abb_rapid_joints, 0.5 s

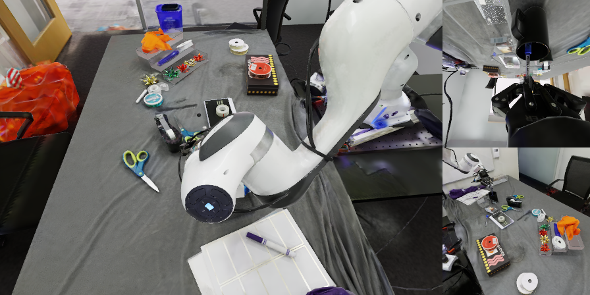R joints 45 51 -16 -75 -33 92 129, 609 178 174, -1 -82 -57, 100 1 -3, 11. Camera 607 599 679, -6 -61 -79, -100 10 0
MoveAbsJ [44.7,51.2,-16.5,-75.2,-32.7,91.5,128.9], vmax, fine, tool0;
g_MoveTo 10.6;

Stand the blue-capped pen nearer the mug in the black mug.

MoveAbsJ [43.8,56.3,-16.0,-72.0,-31.2,93.6,131.9], vmax, fine, tool0;
g_MoveTo 0.2;
